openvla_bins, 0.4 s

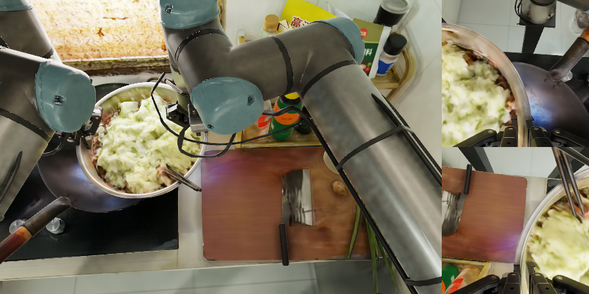R -40 -39 648, 0 45 90, -99 11 -6, 10. L -289 -9 639, 4 63 78, -99 13 -5, 12. Camera 911, 0 -45 -90

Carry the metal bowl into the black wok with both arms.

112 126 132 127 128 129 0 111 124 132 128 128 129 0
